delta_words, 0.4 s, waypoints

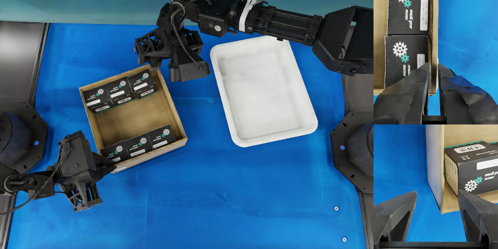R -66 603 332, -26 96 -10, -90 -28 -33, 40. L -177 610 81, 61 76 23, 34 1 -94, 6. Camera 687, -1 96 28, 100 1 0

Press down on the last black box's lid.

R left 7 down 28 near 4 tipright 1 close 1 L tipaway 0 close 5
